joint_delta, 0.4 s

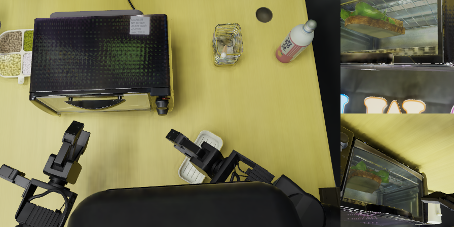R joints 3 -56 64 -133 69 22 16, 255 -14 190, 57 68 -45, 29 34 89, 46. L joints 54 27 -1 -125 104 3 -15, 286 213 203, 93 -34 -14, 13 -4 99, 60. Camera 156 5 908, 22 -1 -97, -4 -100 0

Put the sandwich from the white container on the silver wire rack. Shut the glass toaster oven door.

done
